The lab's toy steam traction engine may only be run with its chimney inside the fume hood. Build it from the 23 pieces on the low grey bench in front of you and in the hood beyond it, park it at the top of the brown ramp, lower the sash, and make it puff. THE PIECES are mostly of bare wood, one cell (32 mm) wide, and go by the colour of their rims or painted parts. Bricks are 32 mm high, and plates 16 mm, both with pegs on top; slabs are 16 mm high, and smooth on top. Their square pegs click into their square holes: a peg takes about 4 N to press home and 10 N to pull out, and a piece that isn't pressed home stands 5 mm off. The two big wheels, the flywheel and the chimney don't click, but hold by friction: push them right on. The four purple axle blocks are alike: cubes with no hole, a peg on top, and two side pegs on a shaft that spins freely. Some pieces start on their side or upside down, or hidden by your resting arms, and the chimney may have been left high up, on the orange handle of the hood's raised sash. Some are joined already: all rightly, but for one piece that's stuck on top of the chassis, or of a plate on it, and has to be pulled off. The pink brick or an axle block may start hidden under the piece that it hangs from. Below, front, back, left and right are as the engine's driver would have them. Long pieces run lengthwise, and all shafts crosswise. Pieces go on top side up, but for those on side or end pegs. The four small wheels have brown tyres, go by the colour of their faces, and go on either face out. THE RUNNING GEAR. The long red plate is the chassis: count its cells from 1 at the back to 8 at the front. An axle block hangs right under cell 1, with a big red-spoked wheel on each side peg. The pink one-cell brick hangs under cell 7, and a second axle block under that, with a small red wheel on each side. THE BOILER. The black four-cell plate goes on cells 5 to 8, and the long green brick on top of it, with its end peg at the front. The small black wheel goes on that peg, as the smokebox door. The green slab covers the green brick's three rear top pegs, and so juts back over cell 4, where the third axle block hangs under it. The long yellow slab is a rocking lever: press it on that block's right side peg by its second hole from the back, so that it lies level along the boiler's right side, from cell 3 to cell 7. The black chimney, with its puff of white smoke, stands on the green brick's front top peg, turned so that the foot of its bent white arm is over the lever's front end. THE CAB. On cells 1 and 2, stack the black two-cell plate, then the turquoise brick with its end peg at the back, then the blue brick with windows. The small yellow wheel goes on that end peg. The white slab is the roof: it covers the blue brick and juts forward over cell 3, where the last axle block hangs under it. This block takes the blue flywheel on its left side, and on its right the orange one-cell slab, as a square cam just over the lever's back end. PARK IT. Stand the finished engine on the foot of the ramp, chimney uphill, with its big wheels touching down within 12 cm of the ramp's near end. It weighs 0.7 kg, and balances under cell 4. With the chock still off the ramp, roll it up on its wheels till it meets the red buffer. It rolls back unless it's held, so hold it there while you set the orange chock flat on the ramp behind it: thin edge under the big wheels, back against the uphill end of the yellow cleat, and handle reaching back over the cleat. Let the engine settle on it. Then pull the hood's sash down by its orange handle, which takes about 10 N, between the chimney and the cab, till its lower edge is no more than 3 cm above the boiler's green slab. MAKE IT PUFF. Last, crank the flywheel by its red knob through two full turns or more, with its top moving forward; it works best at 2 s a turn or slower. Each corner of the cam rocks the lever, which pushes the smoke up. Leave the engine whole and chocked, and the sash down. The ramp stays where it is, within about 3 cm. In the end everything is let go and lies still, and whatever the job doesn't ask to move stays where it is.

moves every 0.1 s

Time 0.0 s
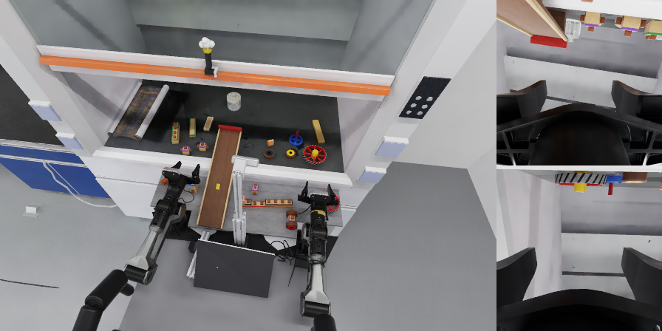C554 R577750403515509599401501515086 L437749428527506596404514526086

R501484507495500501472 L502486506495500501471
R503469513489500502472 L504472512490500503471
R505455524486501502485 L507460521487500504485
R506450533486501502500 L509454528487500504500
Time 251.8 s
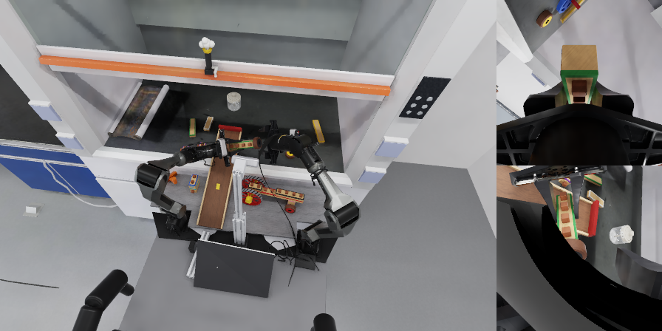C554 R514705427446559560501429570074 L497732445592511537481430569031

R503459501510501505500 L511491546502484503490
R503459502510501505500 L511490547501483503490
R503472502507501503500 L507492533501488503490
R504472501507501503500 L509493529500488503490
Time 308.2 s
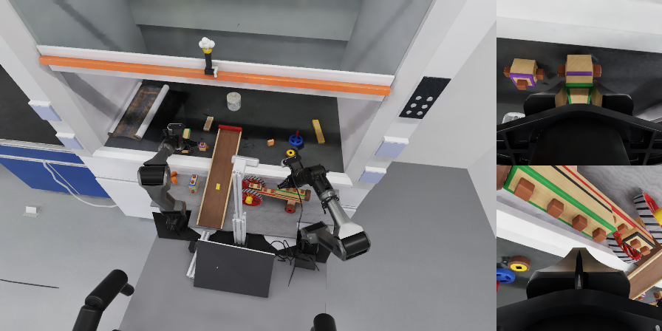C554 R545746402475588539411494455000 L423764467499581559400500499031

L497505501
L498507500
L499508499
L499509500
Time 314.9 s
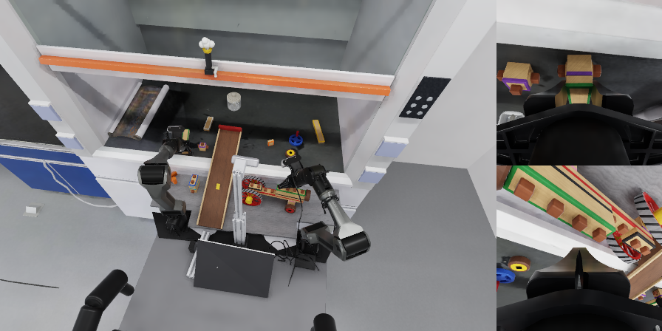C554 R545746402475588539411494455000 L422767468499578562400501497031

L501506493
L501506494497501500490
L501505494497501500490
L501505494497501500490
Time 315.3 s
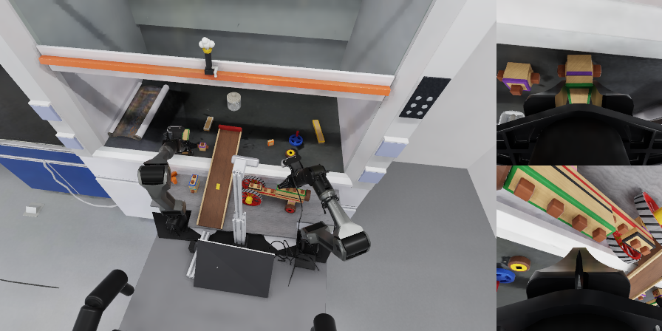C554 R545746402475588539411494455000 L422767468499578563400500497031

L501505494497501500490
L501505494497500500490
L501505494497500500490
L500505494497500500490
L500505494
L500505494
L500505494
L500505495
L500504495
L500504495
L500504495
L500504495
L500504495
L500504495
L500504495
L501499498
L501494502
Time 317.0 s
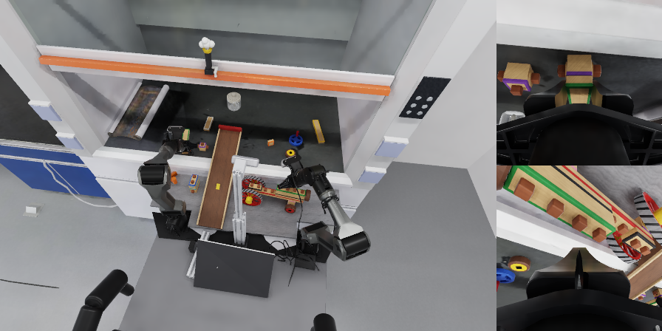C554 R545746402475588539411494455000 L422767468499578562400500498031

L501491502
L501489503
L501489504
L501489505
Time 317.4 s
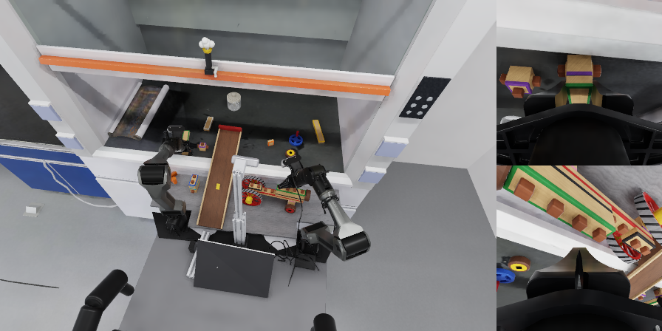C554 R545746402475588539411494455000 L422767467499581558400500498031

L501489506
L501489506503500500490
L501489506503500500490
L501489506503500500490
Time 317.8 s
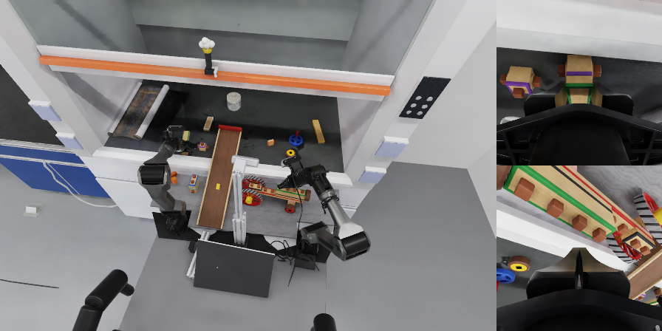C554 R545746402475588539411494455000 L422767466499582558400500498031

L501489506503500500490
L501490507504501500490
L501490507504501500490
L500491507504501500490
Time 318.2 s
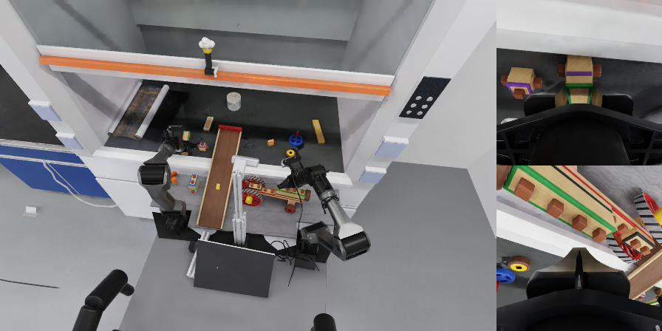C554 R545746402475588539411494455000 L422767466499582557400500498031

L500491507504500500490
L500492507504500500490
L500493506504500500490
L500494505503500500490
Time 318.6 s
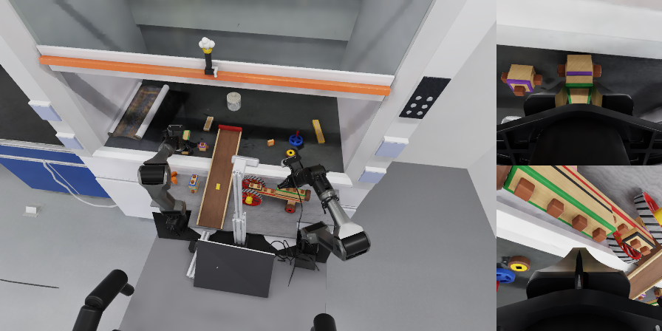C554 R545746402475588539411494455000 L422766467499582558400500498031

L499495504
L499497502
hold
hold
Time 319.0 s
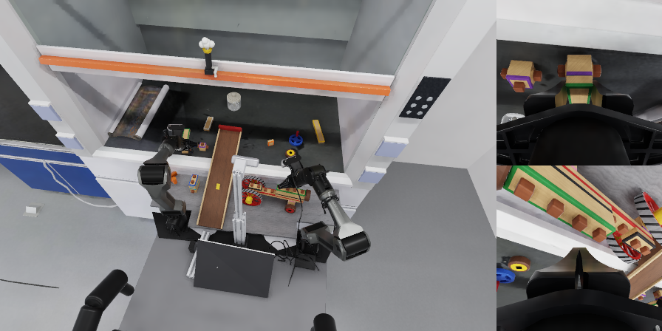C554 R545746402475588539411494455000 L422765468499581559400500499031

hold
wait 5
R500494514501501500540 L500495500
R500488527501503500540 L499490500
R500485533502503500540 L499487500
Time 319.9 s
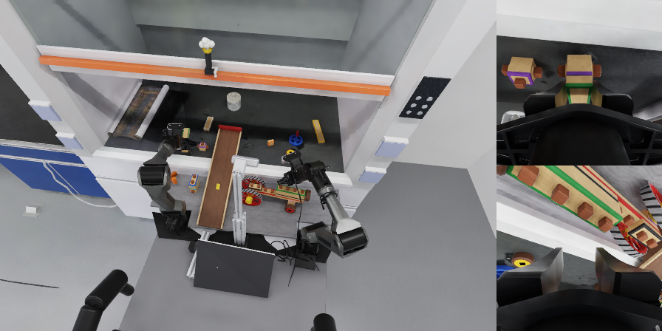C554 R545744407476589540409494458039 L422763468499580560400500499031

R501486537503503501525 L499484499
R503486540503503501512 L500483499
R503486543503503501500 L500482498
R501489532503501501500 L500486498
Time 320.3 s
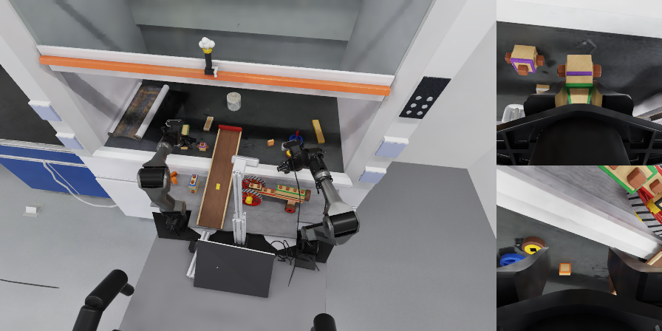C554 R547742421479589541408495462057 L422757468499580560400500499031

R502489531504501501500 L500493498
R504489534504502502500 L499498499
R506488540504503502500
R504489530504502502500
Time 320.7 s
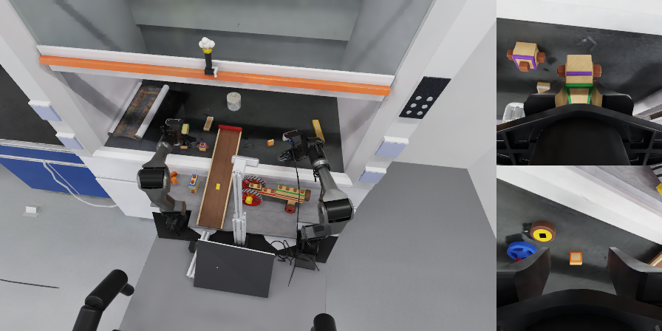C554 R549740432480588542406495466057 L422756468500580560400500499031

R506490530504502501500
R509490533505502501500
R511489539506503501500
R508489529505502501500
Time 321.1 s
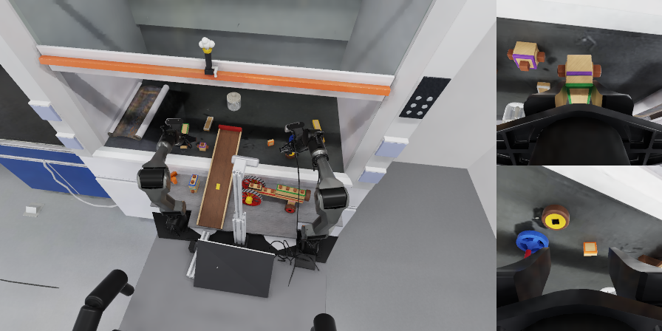C554 R552741444482588544405496469057 L422756468499580560400500499031

R509489528505502502500
R512490531506502502500
R516490536506503501500
R511488527506502501500
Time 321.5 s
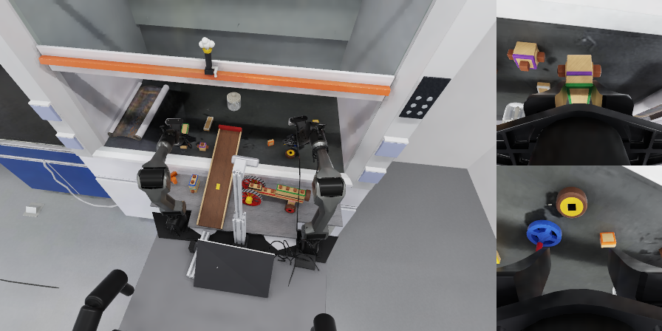C554 R557743455483588545404495473057 L422756468499580560400500499031

R512488526506502501500
R515488528507502501500
R519489533508502501500
R514487524507502501500
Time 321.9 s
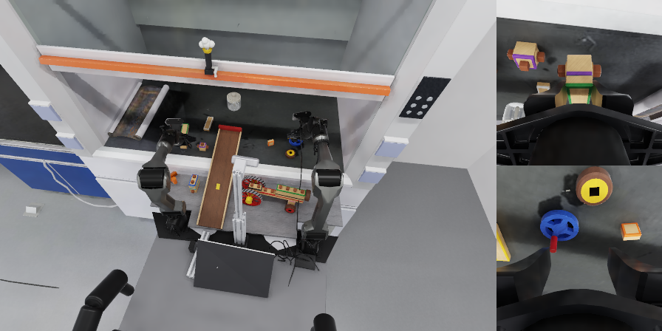C554 R563746465485587546403496476057 L422756468499580560400500499031

R515487524507502501500
R518486526508502501500
R523487530508503500500
R517484522508502500500
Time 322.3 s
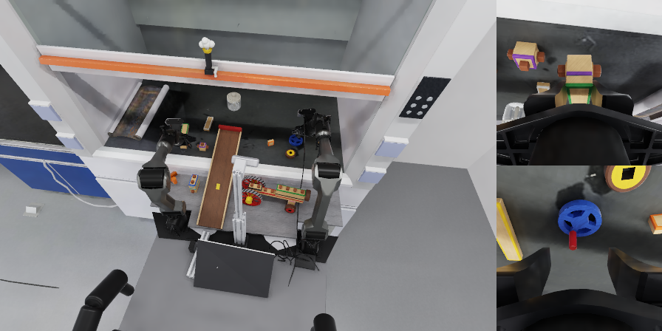C554 R570750475487587547402496480057 L422756468499580560400500499031

R517484521508502500500
R520484522509502500500
R525485527509503500500
R519482519509502500500
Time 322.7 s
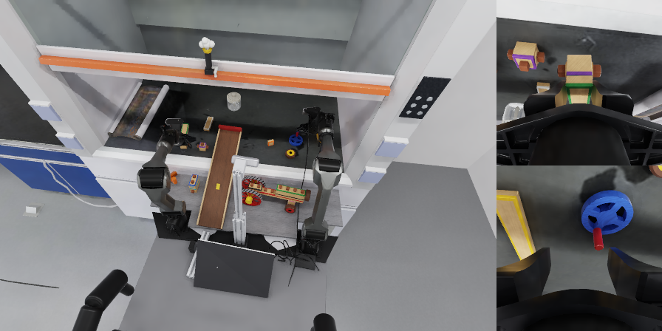C554 R577755483489587549401496484057 L422756468499580560400500499031

R519481518509502500500
R522481520509502500500
R527483524510503500500
R520479517509502499500
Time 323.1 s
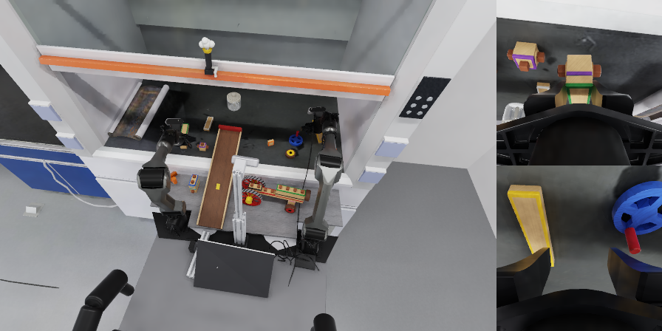C554 R586761489490586550401496487057 L422756468499580559400500499031

R520479516509502499500
R521478517510502499500
R522477518510502499500
R520478516510502499500
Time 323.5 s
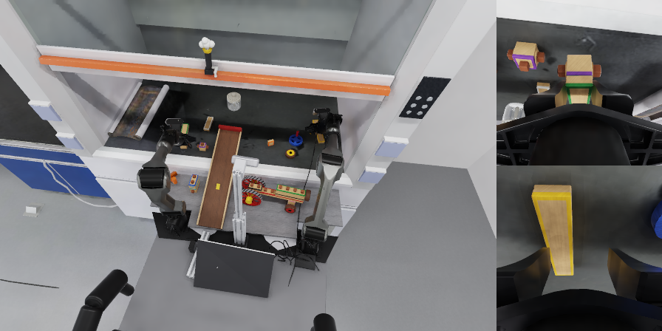C554 R593767495492586551401497490057 L422756468499580559400500499031

R515475514510501499500
R510472512510501499500
R508468511510500499500
R504466510510500499500
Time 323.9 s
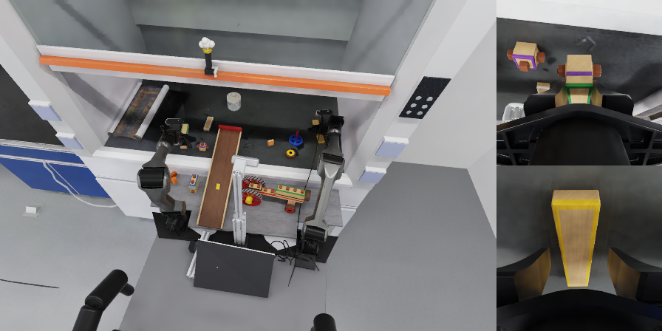C554 R598773498493586551400497492057 L422756468499580559400500499031

R501465509510500499500
R499464508510500498500
R498463508509499498500
R497462509509499499500
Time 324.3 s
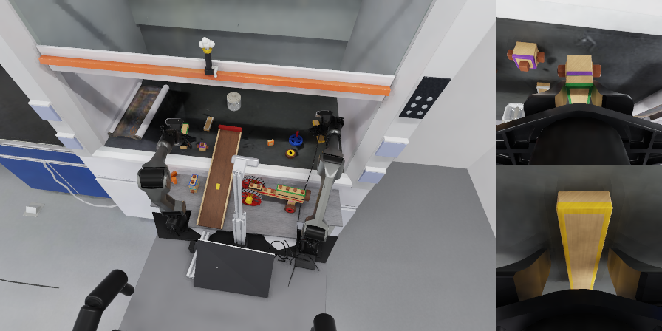C554 R599775500494585552400497493057 L422756468499580559400500499031

R496464508509499499500
R496464505508499499500
R495463504508499499500
R495463503508499499500
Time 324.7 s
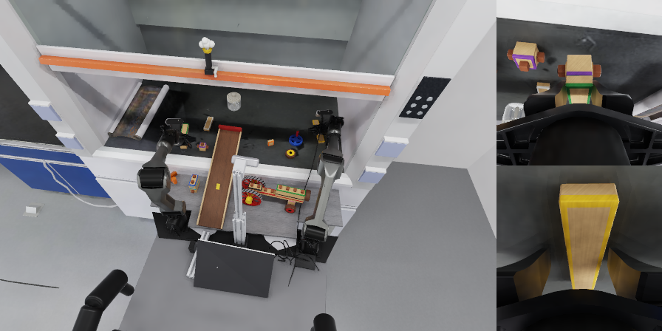C554 R599775501494585553400497493057 L422756468499580559400500499031

R495463503507499499500
R495463502507499499500
R494463502507499499500
R495465501507499499500
R495469501506499499500
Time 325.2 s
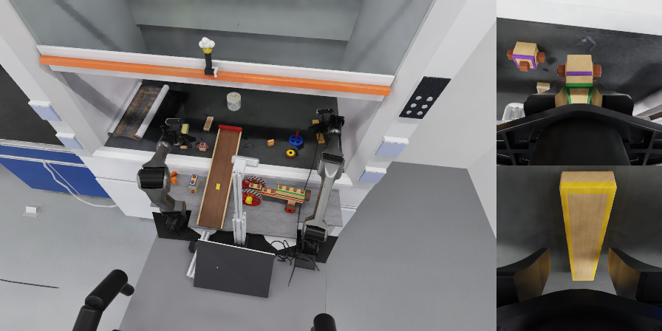C554 R599771501494583555400498492057 L422756468499580559400500499031

R497477501505499500500
R499488501
R499496501
hold
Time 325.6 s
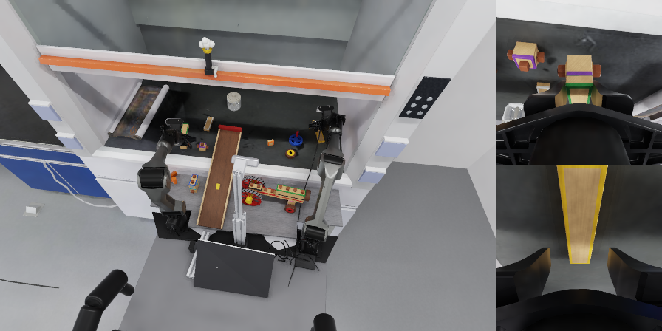C554 R598766501494581558400498491057 L422756468499580559400500499031

hold
hold
R500505504
R498510507
R498513510
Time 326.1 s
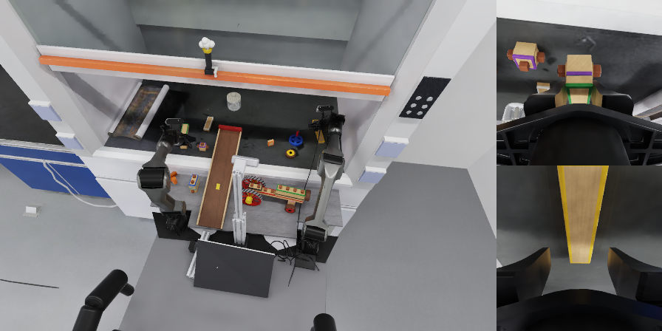C554 R598767502494581559400498491057 L422756468499580559400500499031

R499516511
R500515509
R500511506
R501508506
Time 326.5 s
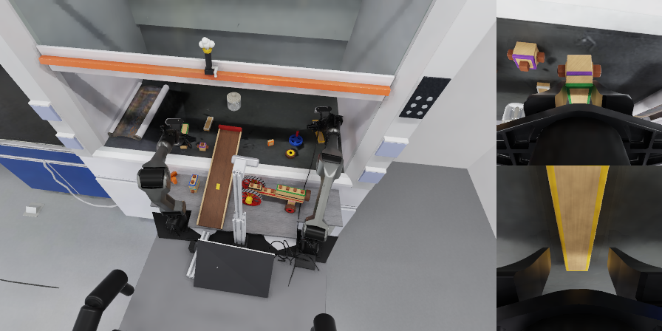C554 R597771504493581558400498491057 L422756468499580559400500499031

R501508507
R501509507
R501510506
R501510505
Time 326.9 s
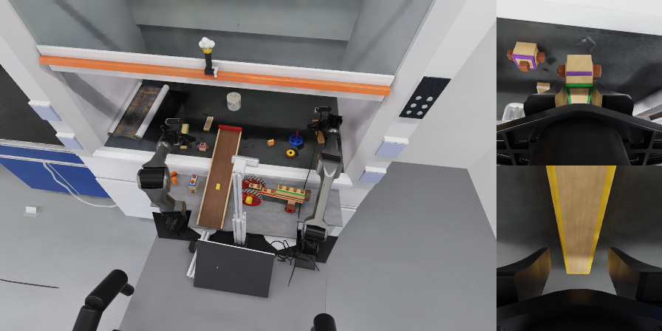C554 R597772506493581558400499490057 L422756468499580559400500499031

R501507504499501500460
R501505503500501500460
R501503501500501500473
R501504500499501499486
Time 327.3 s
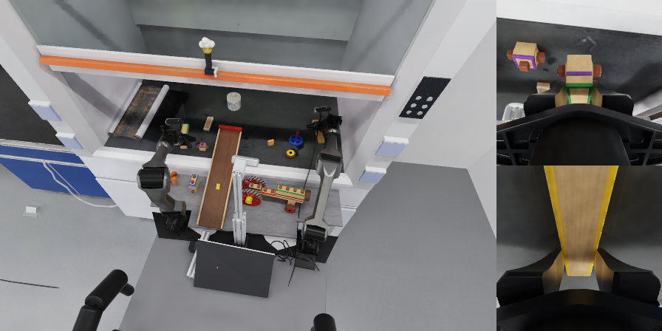C554 R597773507493581559400498491030 L422756468499580559400500499031

R501504501499501500486
R501504501499501500486
R501503500
R501503500
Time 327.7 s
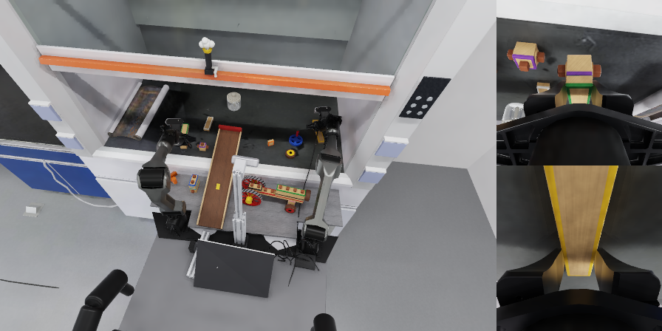C554 R597773507494581559400498491030 L422756468499580559400500499031

R501503500
R501503500
R500503499
R500503499
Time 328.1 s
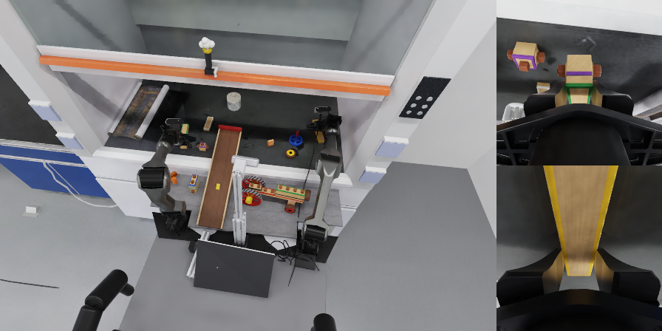C554 R597773507494581559400498492030 L422756468499580559400500499031

R500502499
R500502499
R500502499
R500502499
R500502499
R500502499
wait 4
R500489500
R501476500501500499490
R500467504504499492490
R500459509508498485490
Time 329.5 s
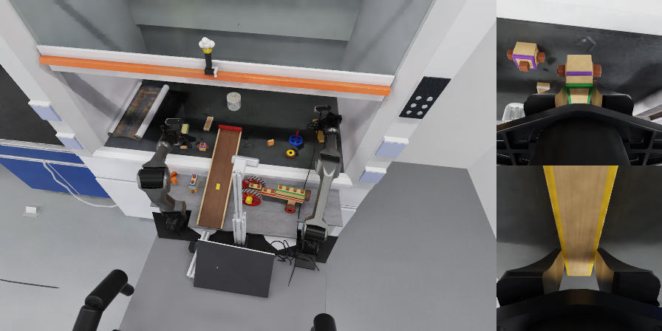C554 R597772507496582557400502491030 L422756468499580559400500499031

R497457514512497480490
R495454518516495478490
R493453519518494478490
R492455518518493478490
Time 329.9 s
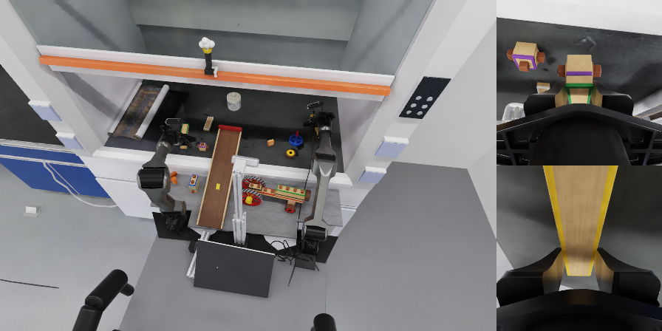C554 R594766511508576564404523485030 L422756468499580559400500499031

R488454516518491478490
R486452516518490479490
R481450515519489479490
R478448514519487479490
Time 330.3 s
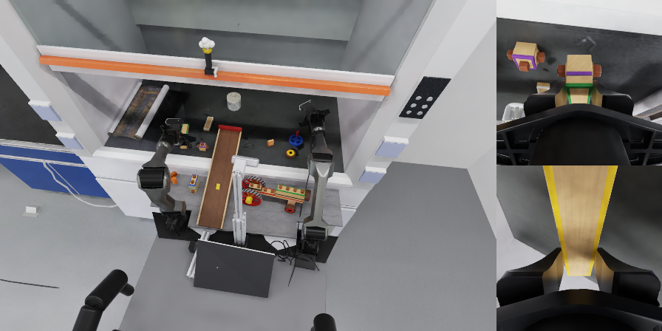C554 R588760514515566574413544478030 L422756468499580559400500499031

R473447512519486480490
R470447511520485481490
R465447509520484481490
R462448508520483482490
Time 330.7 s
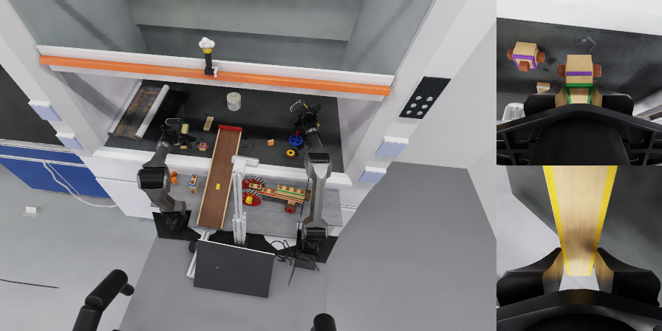C554 R579753517513554583427562472030 L422756468499580559400500499031

R459449505519482483490
R457450502519481485490
R468456501516486489490
R467457499515486489490
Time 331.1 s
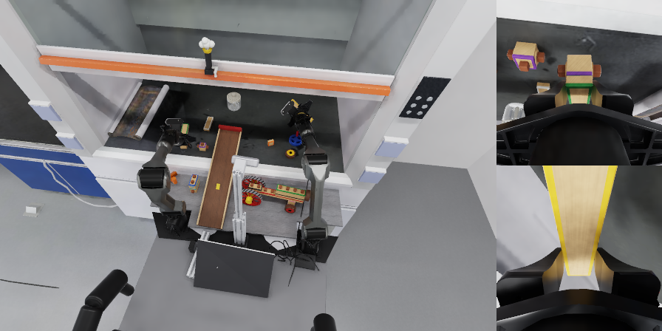C554 R567748517504543590441574468030 L422756468499580559400500499031

R463458497515485490490
R467461497514486492490
R462461495515485492490
R458462492515483491490
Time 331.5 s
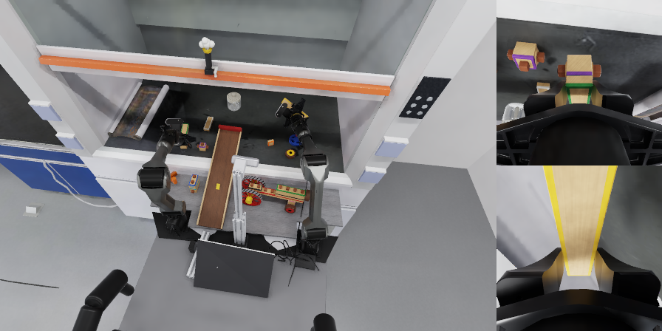C554 R557744516495537593451580466030 L422756468499580559400500499031

R464464492514485492490
R462464490514484492490
R458465487514483492490
R461466488513484494490
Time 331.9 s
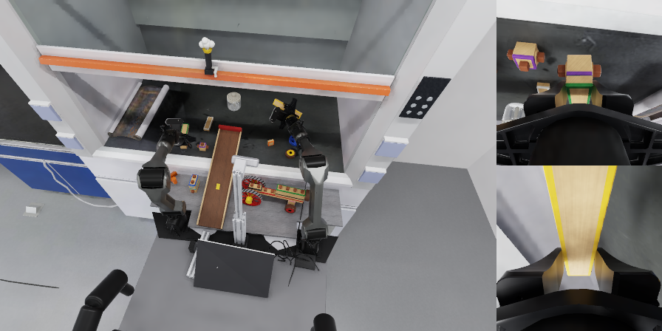C554 R546741513484531594465587465030 L422756468499580559400500499031

R460468485512483495490
R457469482512482495490
R460472482511484496490
R459473480511483497490
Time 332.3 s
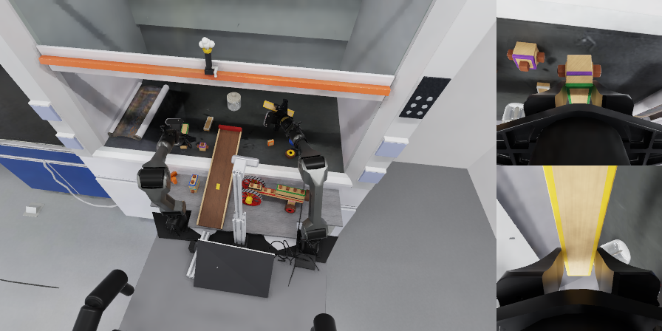C554 R534739508470526592476591466030 L422756468499580559400500499031

R459475477510483497490
R462476477510483497490
R461478475510483497490 L507489501502503499490
R460479473509483498490 L514478503504507498490
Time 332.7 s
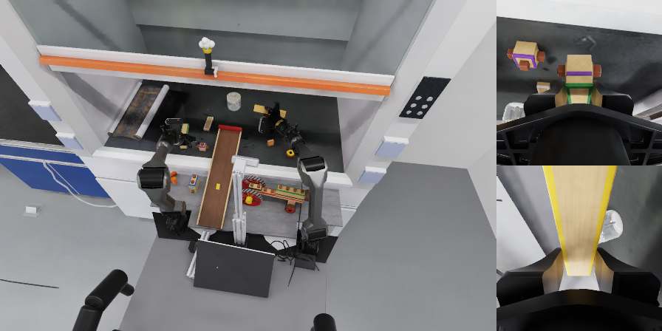C554 R523738501456523587487594468030 L422755468500580560400500500031

R463480473508484498490 L518472504505509497490
R464482471508483498490 L524472499504511496490
R464483469508482498490 L530476493503513495490
R466485470507483499490 L532480490501514495490
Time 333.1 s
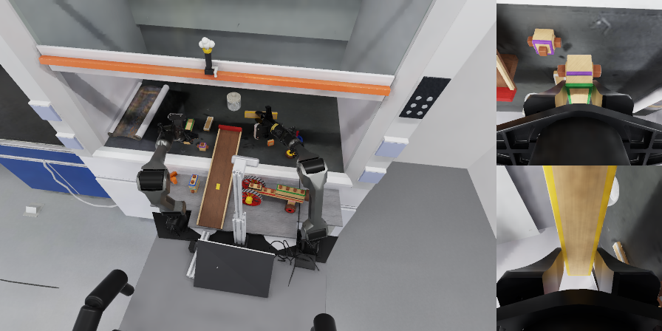C554 R512737492442522578498596472030 L429748468510578561401503511031

R467486468506483499490 L534483488501516494490
R467487466506483499490 L534485486500516494490
R469488466505484500490 L534488485500516494490
R470490464504484501490 L534489484500515493490
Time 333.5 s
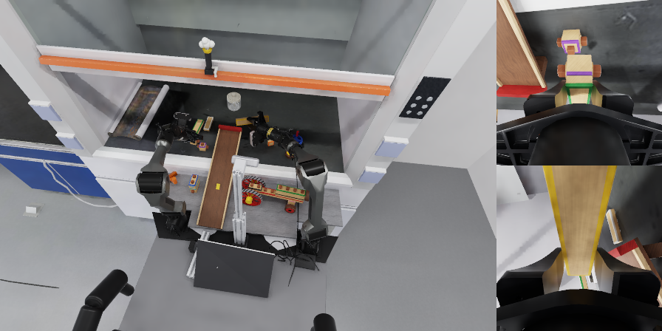C554 R502737482429522567507597475030 L437745465523578558404508527031

R472491463504484500490 L535489483500516493490
R474492464504484500490 L534489483500516493490
R475493463503484500490 L534490481499516492490
R476495461503484501490 L535491479499516491490
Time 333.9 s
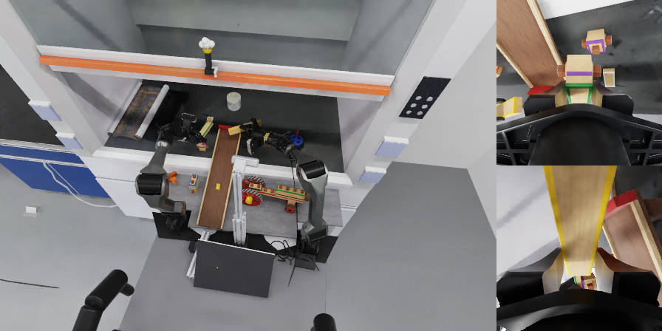C554 R493739470419524554515597480030 L446743461535577553410512542031

R477496461502484501490 L535492478499516491490
R479497461501485501490 L534497475498515491490
R481497460501485501490 L533502472496515491490
R482497460501485501490 L532505471494515491490
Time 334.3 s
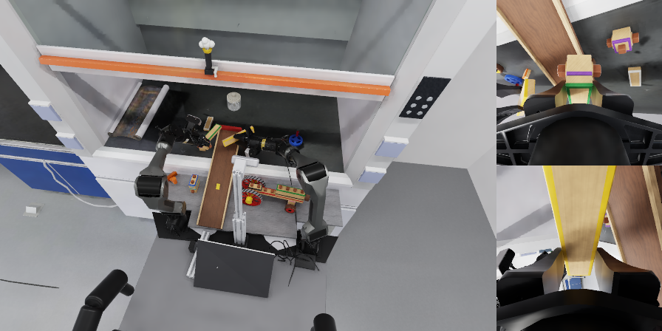C554 R487740456411526539521596484030 L453742455546575547418516555031

R484498459500485501490 L529506472494513491490
R485500459500484501490 L527506472494512490490
R487500461499485502490 L524506473494511491490
R488501462498486502490 L520503479494508492490
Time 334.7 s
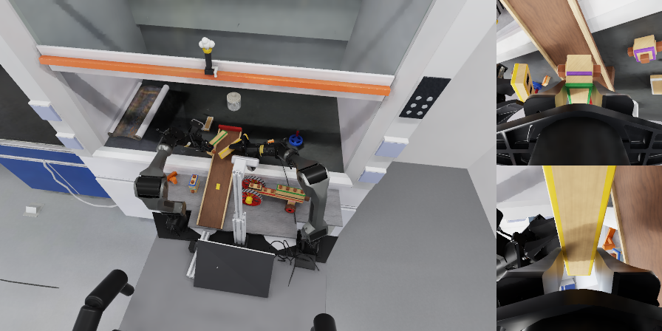C554 R482742442407528522527596489030 L458745450553575539425521562031

R490500465498488502490 L516500484495505493490
R493499471498490502490 L514498488496504493490
R493504485497494502490 L513498488496503494490
R492507497496498502490 L513498489496503494490
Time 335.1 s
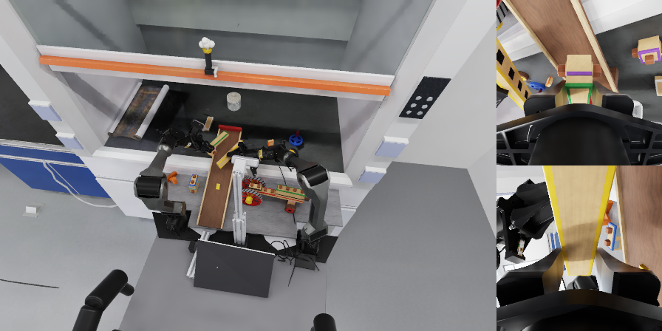C554 R480744433405530510530595492030 L459745449555575538426522564031

R493507504495500503490 L512498489496503494490
R492507509495501503490 L510498491496502495490
R491504511496502503490 L507499493498502496490
R490501512497502504490 L504499496
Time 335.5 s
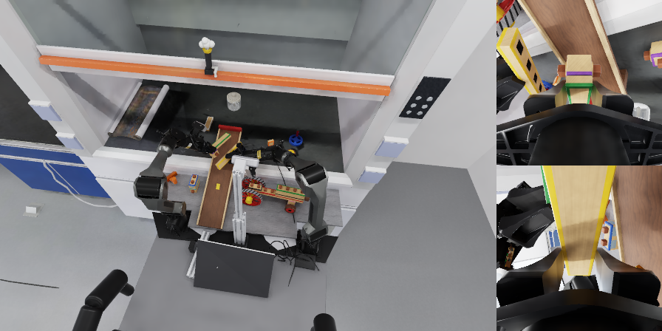C554 R479746434405531509530595491030 L462745447559573535428527564031

R491500511497502504490 L501500499
R491500513497503504490 L500500500
R491499513497503504490
R491499514497503504490
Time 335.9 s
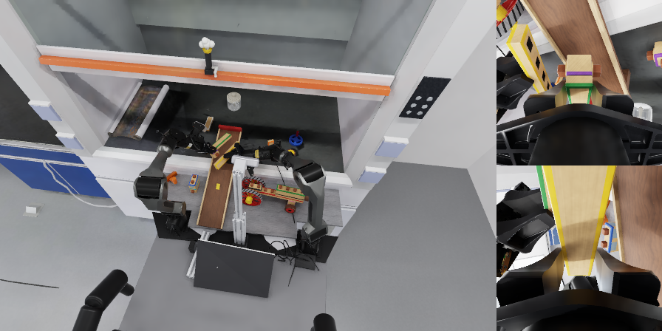C554 R476747435405531508531595491030 L462745446560573534429528565031

R493498513497504504490
R495498511497504504490
R497498510496504504490
R497497509496504504490
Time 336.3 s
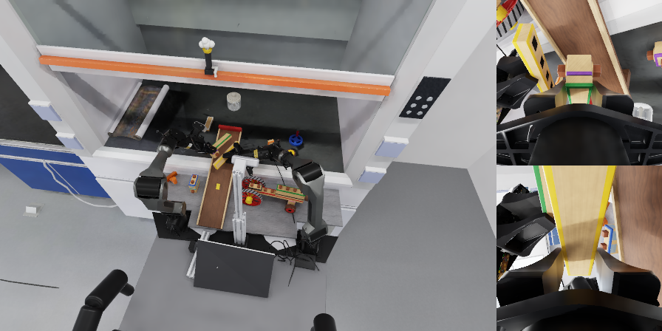C554 R476748435405532508531595491030 L462745446560573534429528565031

R497496509497504504490
R497496509497504504490
R498497508497503504490
R498497505498502502490
